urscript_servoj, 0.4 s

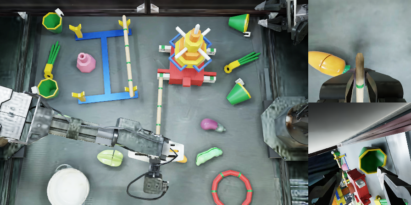R joints -107 23 28 67 75 145, 375 -377 80, 13 88 -45, -30 -40 -87, 58. L joints -9 36 -15 2 68 83, -72 -33 36, 2 -2 -100, 6 100 -2, 9. Camera -151 -21 908, 26 0 -97, 0 -100 0
servoj([-1.8728, 0.3949, 0.4928, 1.1687, 1.3056, 2.5296]) # right
rq_move(16) # right
servoj([-0.1583, 0.6258, -0.2555, 0.0262, 1.1869, 1.4409]) # left
rq_move(218) # left

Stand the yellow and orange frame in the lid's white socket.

rq_move(18) # right
servoj([-0.1466, 0.6385, -0.2503, 0.0242, 1.1953, 1.4525]) # left
rq_move(255) # left
